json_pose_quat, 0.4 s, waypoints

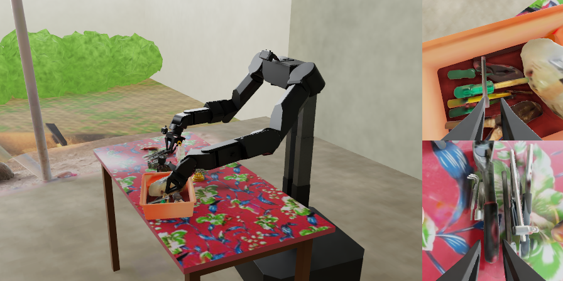R 513 -251 14, 44 26 -86, 51 -86 0, 26. L 661 304 75, 50 -30 -81, -51 -86 0, 19. Camera 993 1686 795, -32 -88 -34, -94 34 0
{"right": {"position": [0.513, -0.251, 0.014], "rotation": [0.070, -0.931, -0.255, -0.253], "gripper": 0.026}, "left": {"position": [0.661, 0.304, 0.075], "rotation": [0.081, 0.917, -0.253, 0.296], "gripper": 0.019}}

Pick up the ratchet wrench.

{"right": {"position": [0.512, -0.251, 0.014], "gripper": 0.027}, "left": {"position": [0.660, 0.312, 0.126], "rotation": [0.081, 0.916, -0.248, 0.306]}}
